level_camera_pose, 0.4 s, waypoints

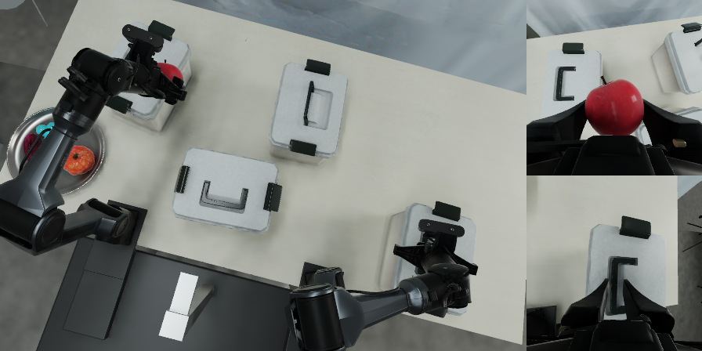R 443 807 21, 33 90 29, 93 -25 -27, 22. L -169 715 377, 24 89 40, 91 -6 -42, 79. Camera 981, 7 97 23, 100 -7 0
R611702255533590529593475473022 L458679344524589540591494458079

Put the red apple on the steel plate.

L415685343501591541600499500067
